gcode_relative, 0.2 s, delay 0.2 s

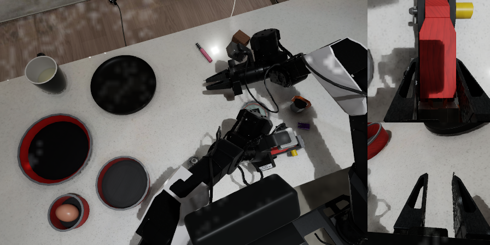R 460 -155 69, 25 92 -31, 84 -36 -40, 25. L 226 -233 27, -12 -69 -71, -99 16 1, 34. Camera 186 51 718, 29 -13 -95, -41 -91 0

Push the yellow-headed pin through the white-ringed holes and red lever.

T1 G91 G1 X0.0 Y0.0 Z0.0 A0.0 B0.0 C0.0 S24.4
T2 G91 G1 X0.2 Y-0.7 Z-2.4 A0.0 B0.0 C0.0 S0.0
